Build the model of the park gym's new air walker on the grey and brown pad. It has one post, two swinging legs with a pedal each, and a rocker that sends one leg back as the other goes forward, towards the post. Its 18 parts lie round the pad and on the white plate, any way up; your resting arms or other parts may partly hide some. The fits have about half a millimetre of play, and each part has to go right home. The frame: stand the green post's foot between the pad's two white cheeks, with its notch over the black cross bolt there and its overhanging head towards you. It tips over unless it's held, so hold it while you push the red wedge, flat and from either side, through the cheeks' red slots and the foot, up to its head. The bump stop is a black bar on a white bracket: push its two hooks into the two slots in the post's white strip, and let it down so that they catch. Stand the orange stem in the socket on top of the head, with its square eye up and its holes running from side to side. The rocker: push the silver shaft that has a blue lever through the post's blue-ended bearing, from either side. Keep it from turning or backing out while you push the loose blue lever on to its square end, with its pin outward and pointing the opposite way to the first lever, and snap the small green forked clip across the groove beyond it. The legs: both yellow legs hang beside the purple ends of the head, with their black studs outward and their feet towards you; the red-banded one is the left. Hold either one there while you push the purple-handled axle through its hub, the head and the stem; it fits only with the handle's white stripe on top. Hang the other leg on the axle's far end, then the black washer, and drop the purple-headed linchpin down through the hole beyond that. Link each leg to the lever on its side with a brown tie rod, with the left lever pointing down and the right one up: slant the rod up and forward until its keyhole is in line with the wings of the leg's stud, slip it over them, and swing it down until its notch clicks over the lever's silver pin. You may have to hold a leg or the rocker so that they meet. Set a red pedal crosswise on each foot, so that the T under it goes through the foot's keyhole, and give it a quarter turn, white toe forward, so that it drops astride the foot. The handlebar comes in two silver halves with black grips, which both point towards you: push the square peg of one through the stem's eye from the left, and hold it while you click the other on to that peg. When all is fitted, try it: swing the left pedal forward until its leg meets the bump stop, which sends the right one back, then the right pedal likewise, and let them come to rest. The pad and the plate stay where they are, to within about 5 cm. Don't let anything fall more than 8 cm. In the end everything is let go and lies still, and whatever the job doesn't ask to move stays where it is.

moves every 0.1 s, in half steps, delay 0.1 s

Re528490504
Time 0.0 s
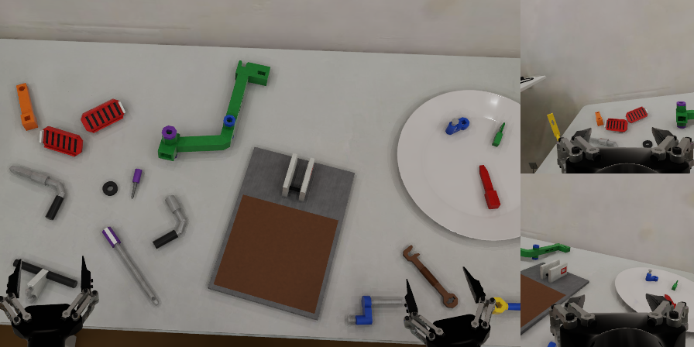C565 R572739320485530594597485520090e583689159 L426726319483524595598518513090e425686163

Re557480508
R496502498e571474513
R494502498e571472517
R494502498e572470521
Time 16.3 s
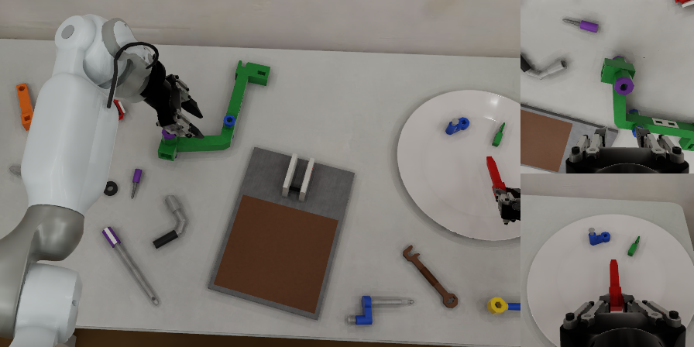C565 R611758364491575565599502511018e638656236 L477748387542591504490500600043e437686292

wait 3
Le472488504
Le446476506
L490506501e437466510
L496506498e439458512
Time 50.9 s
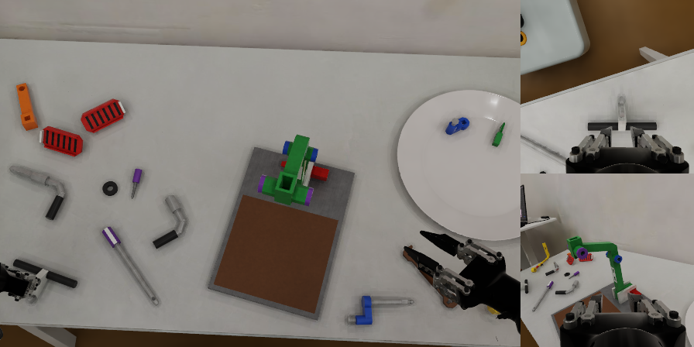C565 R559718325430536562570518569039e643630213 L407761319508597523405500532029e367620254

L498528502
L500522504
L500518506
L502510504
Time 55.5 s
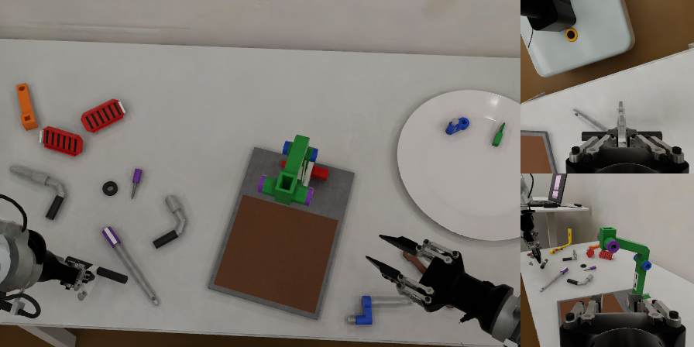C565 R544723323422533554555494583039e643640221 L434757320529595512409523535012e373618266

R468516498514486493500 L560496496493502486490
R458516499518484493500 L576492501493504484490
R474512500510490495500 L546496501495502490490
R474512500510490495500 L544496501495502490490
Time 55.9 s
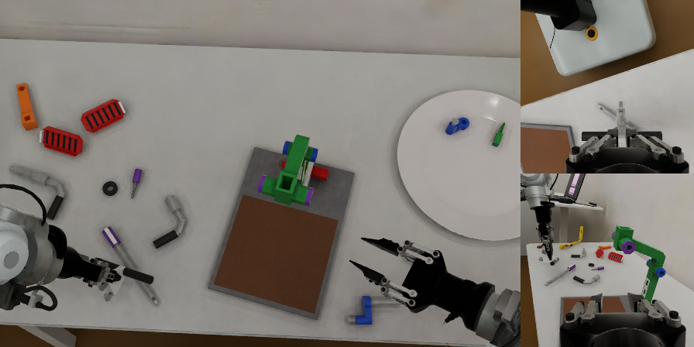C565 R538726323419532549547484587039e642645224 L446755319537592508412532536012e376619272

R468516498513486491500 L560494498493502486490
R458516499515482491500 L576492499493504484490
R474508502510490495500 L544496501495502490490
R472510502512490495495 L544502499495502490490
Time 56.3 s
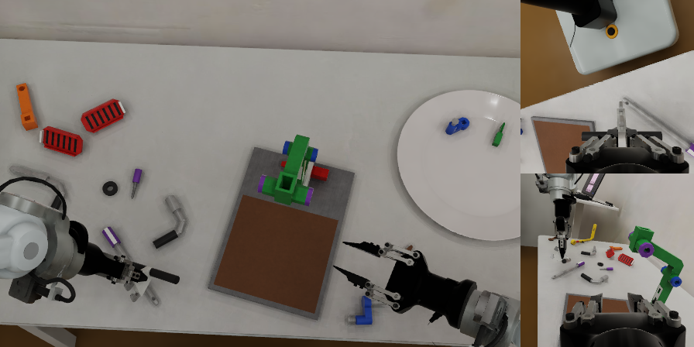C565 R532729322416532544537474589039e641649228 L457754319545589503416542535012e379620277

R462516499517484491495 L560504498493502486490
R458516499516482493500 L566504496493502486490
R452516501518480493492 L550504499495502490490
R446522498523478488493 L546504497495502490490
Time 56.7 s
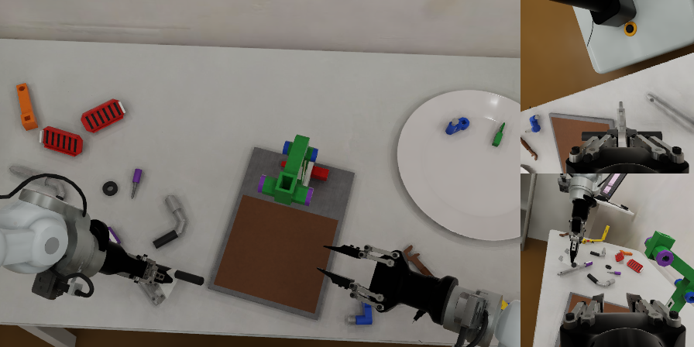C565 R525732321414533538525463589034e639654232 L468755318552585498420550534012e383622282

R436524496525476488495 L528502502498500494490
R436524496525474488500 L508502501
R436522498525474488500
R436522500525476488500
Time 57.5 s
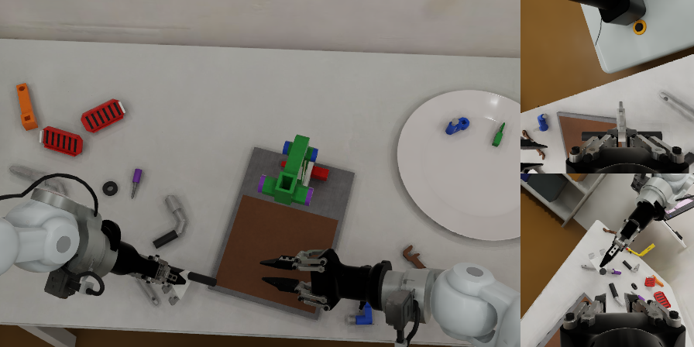C565 R502743318410539519486432572029e630668247 L472755318555583497422553534012e385624285

R458514501516486493500
R468512500512488495500
R474512500512488493500
R476510502512490495500
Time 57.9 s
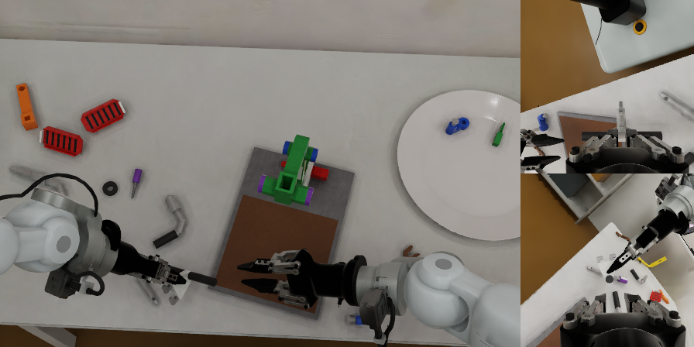C565 R494746317410542514475425561029e625672252 L472755318555583497422553534012e385624285

R480508503510492495500
R484508501508494495500
R490504501
R490504501504496498500
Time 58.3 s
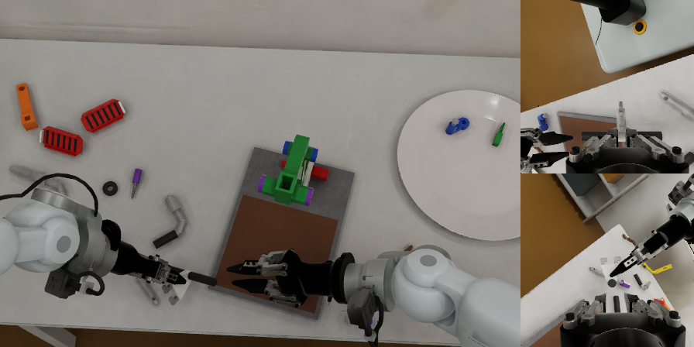C565 R491747317411543512470422555029e623673254 L472755318555583497422553534012e385624285

R488506501504494498500
R486506501506494498500
R490506503506496498500
R494502502
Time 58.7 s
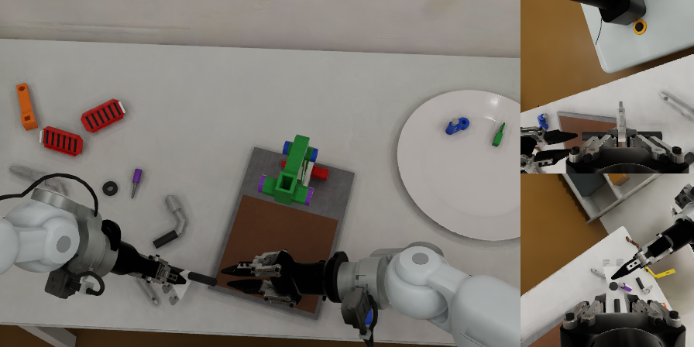C565 R489748317411544510467421552029e622674256 L472755318555583497422553534012e385624285

R498502504
R500502504
R502502504
R502500504
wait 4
R482512503
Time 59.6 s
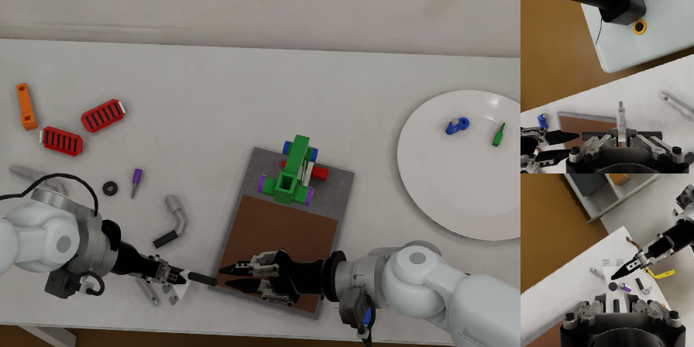C565 R488748317411544510466421551029e621675257 L472755318555583497422553534012e385624285

R466520504502498500500
R468514498
R472512498
R474514500
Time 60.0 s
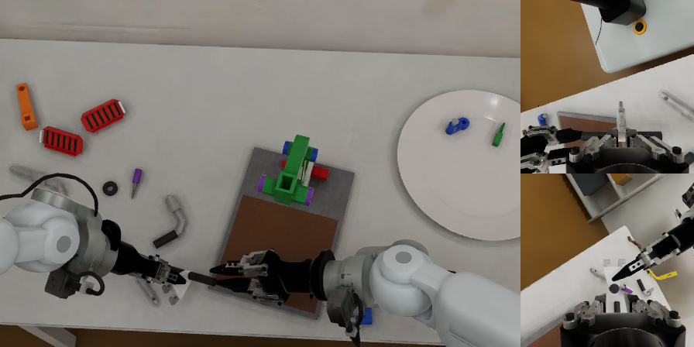C565 R484751318411545510466420550029e618677259 L472755318555583497422553534012e385624285

R472512498
R476510498
R486506499
R488506499
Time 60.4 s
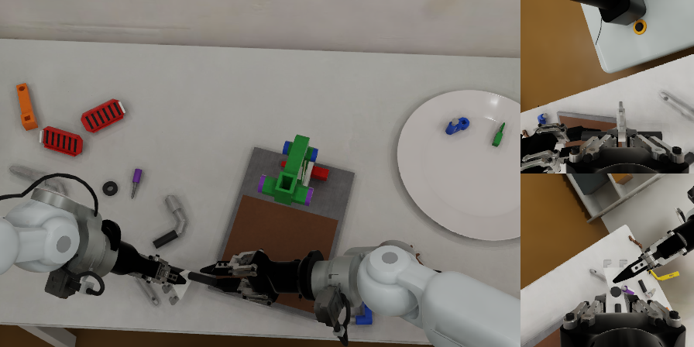C565 R480753318411545510466420550029e615679261 L473755318555583497422553534012e385624285

R488506499
R484508499
R484506499
R486506499
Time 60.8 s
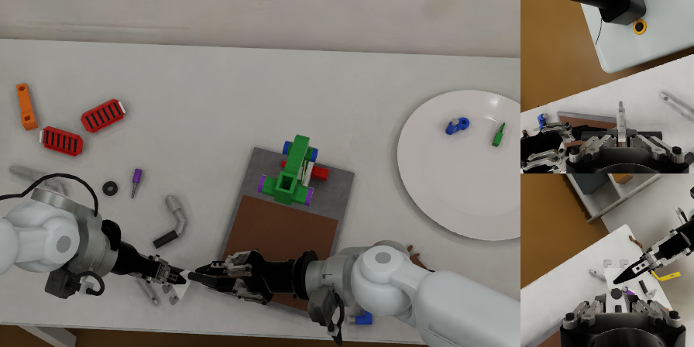C565 R478755319411545510466420550029e613681261 L472755318555583497422553534012e385624285

R492504497
R496502496
R498500498500500500471
R498500498500500500471
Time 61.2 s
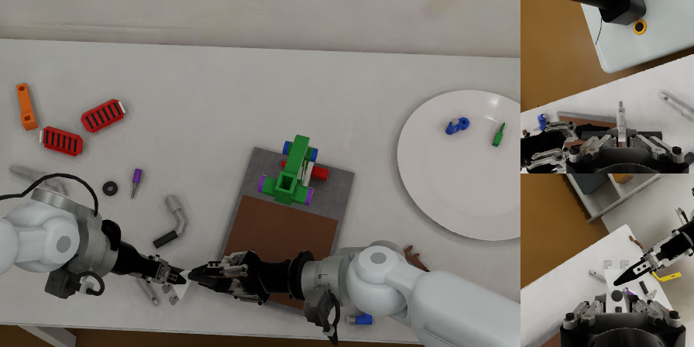C565 R476755319411545510466420550023e612681262 L473755318555583497422553534012e385624285

R498500496500498500482
R498500496500498500486
R498500496500498500486
R498500498500500500486
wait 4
L502500500500502500523
L502500502500502500523
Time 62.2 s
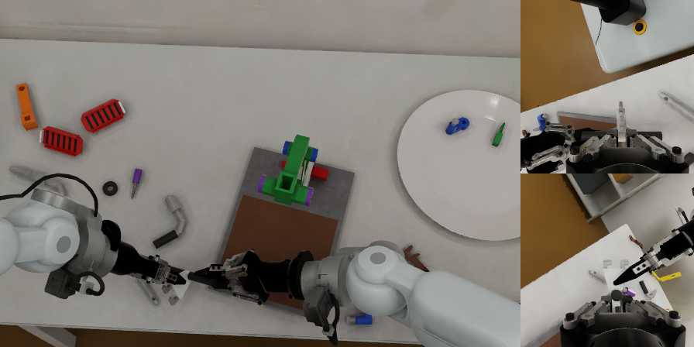C565 R476755319411545510466420549014e612681262 L472755318555583497422553534013e385624285

L500500502500500500519
R504498504 L500500500500500500505
R502498504
R502498504
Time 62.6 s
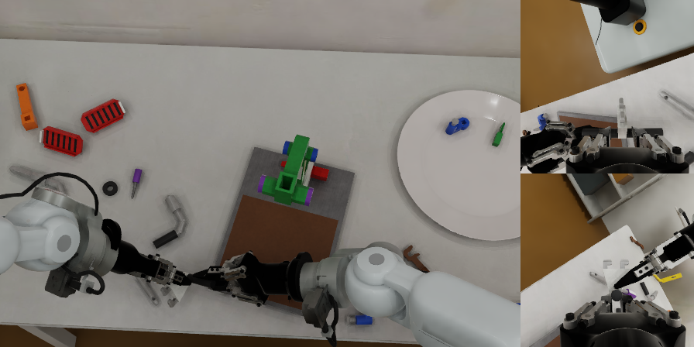C565 R476755318411545510465420550014e612682262 L473755318555583497422553534033e385624284

hold
L492488499
L484476499
L476464500
L472458500
L474460502
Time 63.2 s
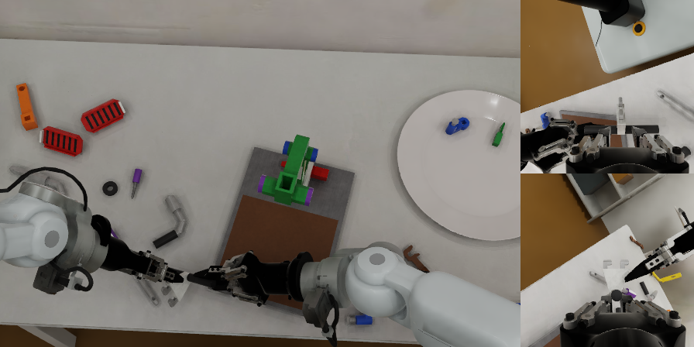C565 R476755318411545510466420550014e612681262 L469750318555583497422553534033e382621281

L480466501
L490482499
L496494498
L500500496
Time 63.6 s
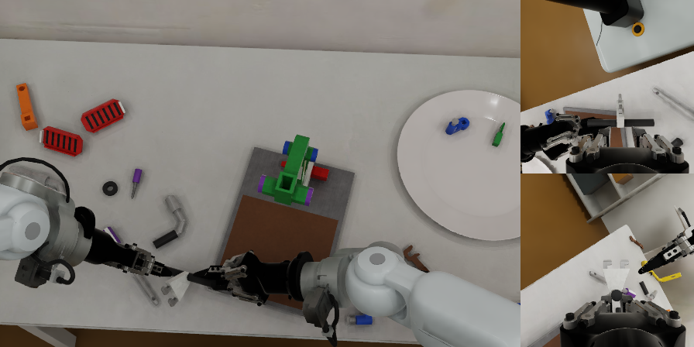C565 R476755318411545510466420550014e612681262 L466745319555583497422553534033e379618276

hold
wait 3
L500496500496494496500
L498492500492488495500
L498488504487480493500
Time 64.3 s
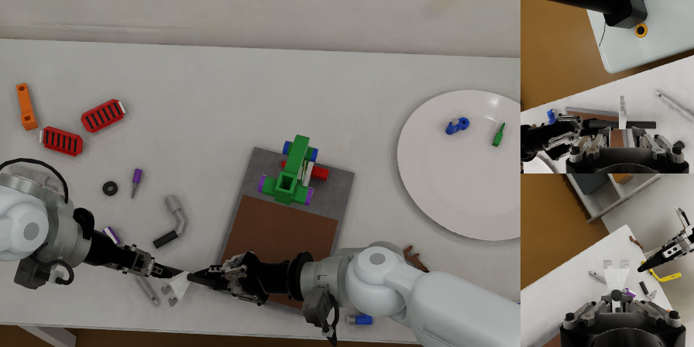C565 R476755318411545510466420550014e612681262 L466744318557582496422555531033e379618275

L501486508483474489500
L501486508481472487500
L500486506479472487500e496498494
L500488506479472487500e498496496
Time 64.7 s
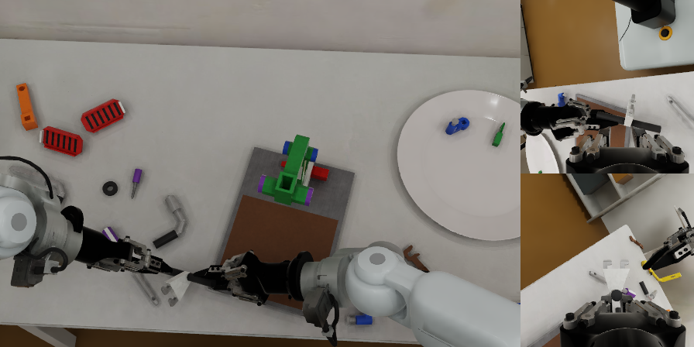C565 R476755318411545510466420550014e612681262 L467741318564577497424564509033e377619273

L500488506481472489500
L500488506479470487500
L502486504479470487500
L500488504479472487500
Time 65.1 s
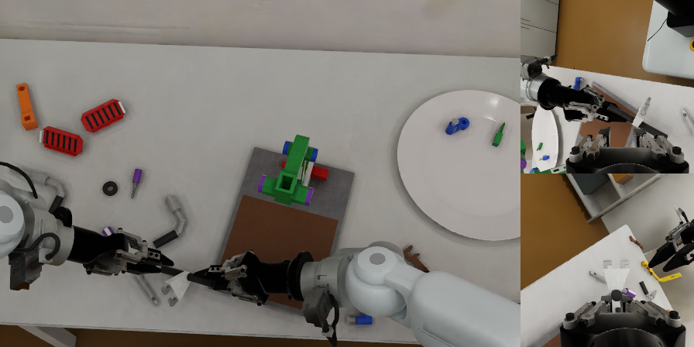C565 R476755318411545510466420550014e612681262 L467738319572570500431571483033e375619271

L500488502479472487500
L500490504479472487500e498498494
L500490502479472485500e498496496
L500488504479474485500
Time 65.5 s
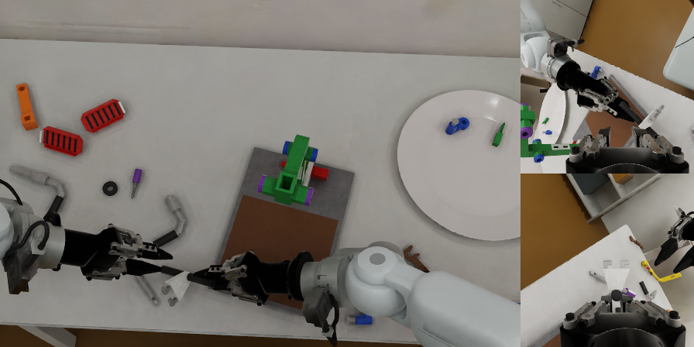C565 R476755318411545510466420550014e612681262 L468735320578563505444572459033e374620268

L500488504479472485500
R504498502492502503490 L498488506479472487500
R506496504486506505490 L500490504479472487500
R513496509478510505490 L502488504479474485500
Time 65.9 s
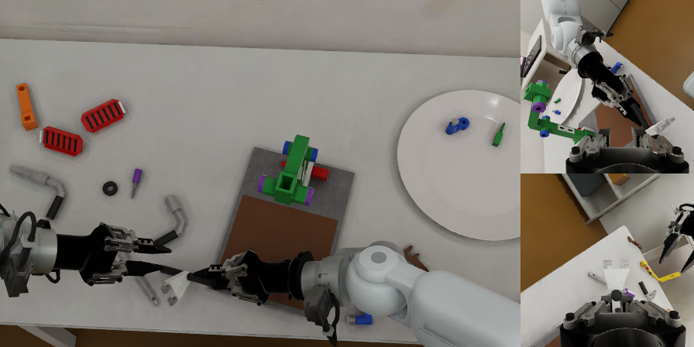C565 R476754319410543510468422553014e612681262 L468732321582555513463569438033e372620266

R516496507470512508490 L502488502477474485500
R519496509467514510490 L500490502477474485500
R521498509467516510490 L502488502479474485500
R521498509467516510490 L500488504479474485500
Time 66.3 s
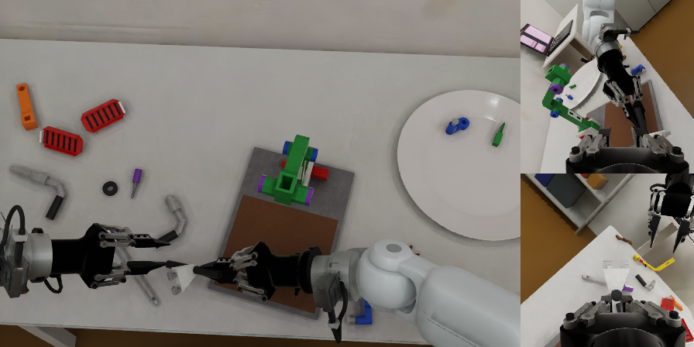C565 R479752321408539510479433571014e613681261 L468730322585549521484561423033e371621263

R521498509467514510490 L502488504477474485500
R519496509467514510490 L500488504477472485500e486514473
R519496509467514510490 L500488504479474483500e486518469
R521498509467514510490 L502488504479474483500
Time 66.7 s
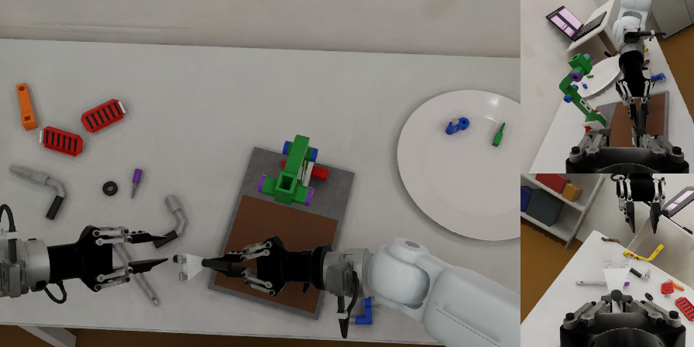C565 R482750324406534511492451587014e614681260 L468727323585543530506548413033e369623259

R521498511465514512490 L502488504477474483500
R521498511467514512490 L502488502477474483500
R521500509467514512490 L500490504477474485500
R523500509467514512490 L500488504477476485500
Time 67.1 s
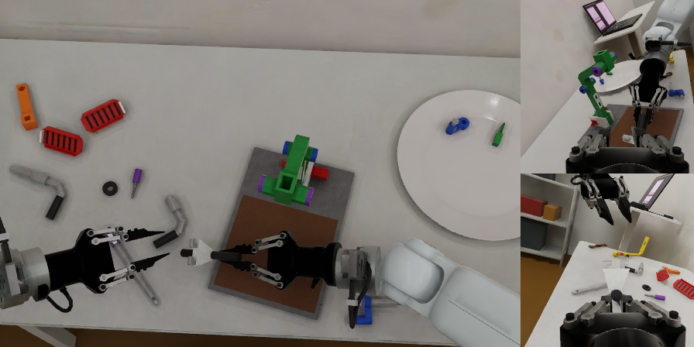C565 R486748327405528513506474596014e615681258 L468725325583539540529532410033e367625254

R523500509465514512490 L502486504477476483500
R521498509465512512490 L500488504477476483500
R521498509467512514490 L500488502477476483500
R521498511467514514490 L500488504477474483500e492514470
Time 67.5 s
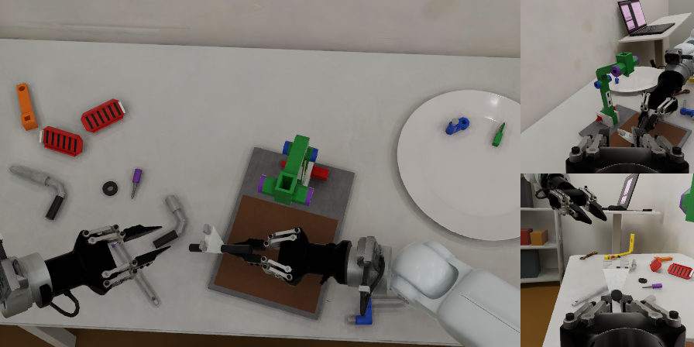C565 R490746329404522517517500599014e616682256 L468722326579537548548512413033e365626250

R523500509467514514490 L502488504477476483500
R521498509467512514490 L502488504479478483500
R523500509467512514490 L500488504481480485500
R521498509467512516490 L500492502483484489500
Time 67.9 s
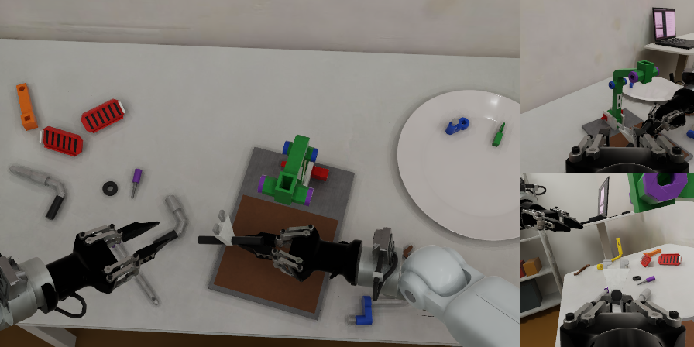C565 R495745333404516522525525593014e617683254 L468720327575536556562492422033e364628245

R523500509465512516490 L500492502489488491500
R523500509467512516490 L500494502496494494500
R523498511467512516490
R521500509467510516490
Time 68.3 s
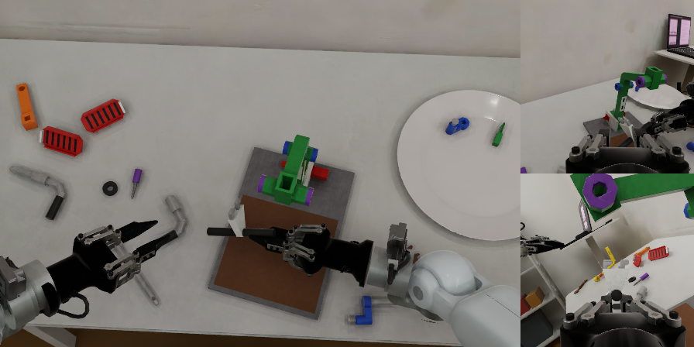C565 R499744336404511527529550582014e617684252 L468719328572536559567484427033e364629243

R521498511467510516490
R523500511467510516490
R523498509467512518490
R523500511467512518490
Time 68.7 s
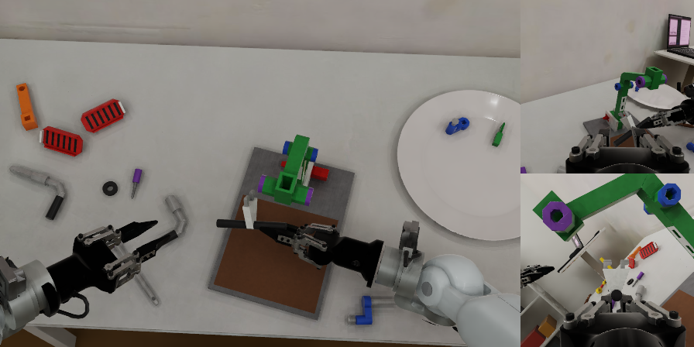C565 R504743339406506533527571564014e617685250 L468719328572536559567484427033e364629243

R523500509467510518490
R523500511469510518490
R525500510469510518490
R525500510467510518490
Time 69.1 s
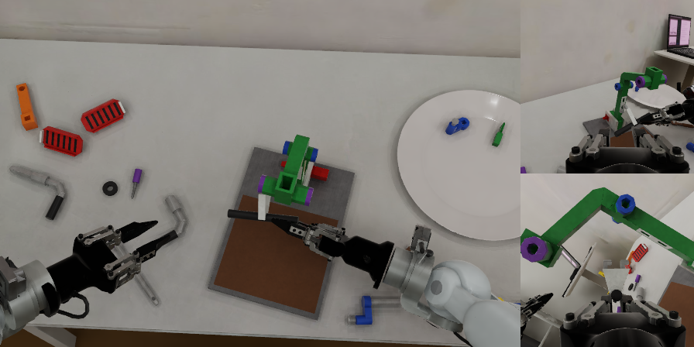C565 R509742343408503540521588543014e617686248 L468719328572536559567484428033e364629243

R525500512467510518490
R523502513469510518490
R521502509473510516490
R514502505481506511490
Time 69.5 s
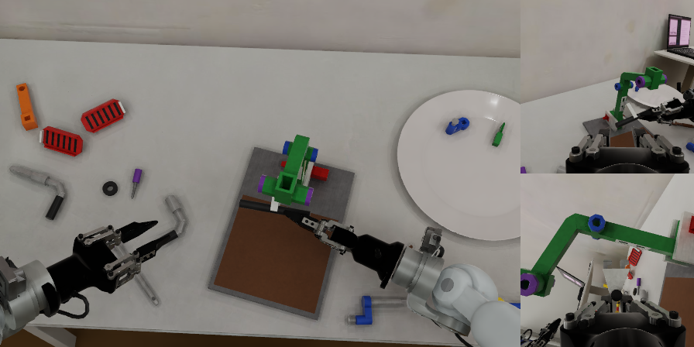C565 R514742346411500546511597521014e618686246 L468719328572536559567484428033e364629243

R510502501485504511490
R510500505485504511490
R510502503483504509490
R508500503486504507490
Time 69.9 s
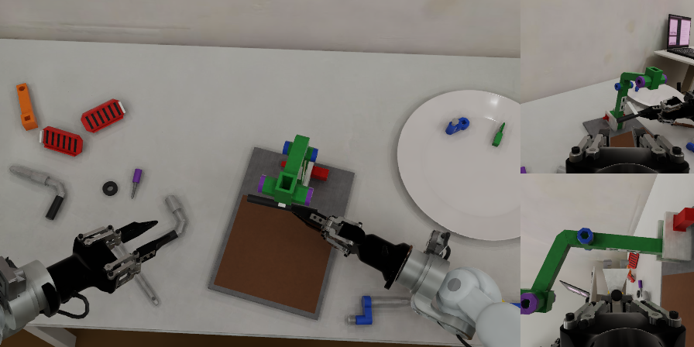C565 R517742348413500549504600508014e618687245 L468719328572536559567484428033e364629243

R508500501488504507490
R506500502489504509490
R504500500492502507490e502494506
Re503494508
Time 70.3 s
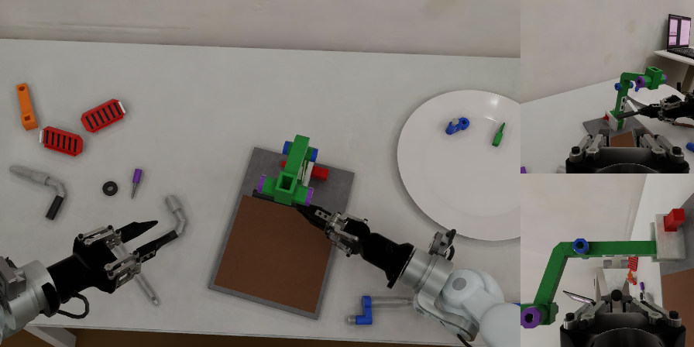C565 R519742349415499552499600500014e618686244 L468719328572536559567484428033e364629243

R498502496
hold
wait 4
R500500504
R501502510502500498490
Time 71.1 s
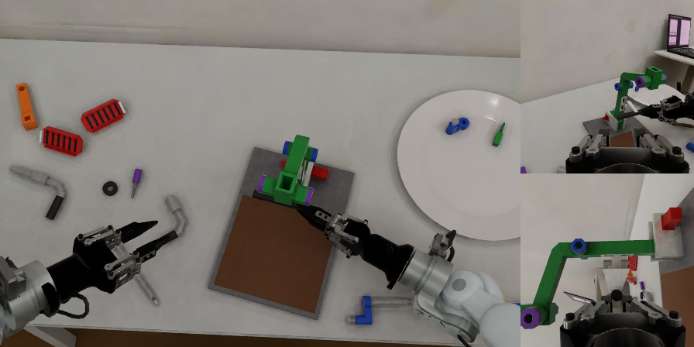C565 R519742349415499552499600499014e619686245 L468719327572536559567484428033e364629243

R501502512
R501500514
R503500514
R503498514
